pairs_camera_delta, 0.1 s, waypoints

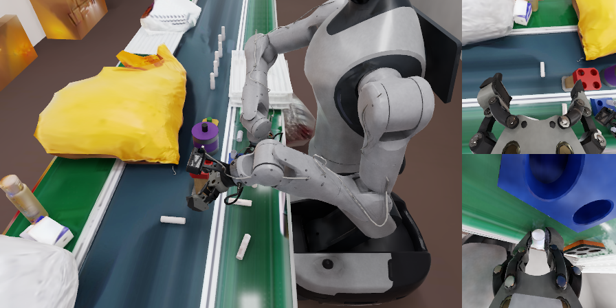R 138 23 1227, 22 56 80, -55 -60 58, 24. L -105 97 843, -82 31 49, 14 -72 68, 121. Camera 919, 0 -69 -73

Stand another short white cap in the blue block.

R: position x=+0 y=-6 z=-6 rotation rx=-0.4 ry=-0.1 rz=+0.6 grip=-24
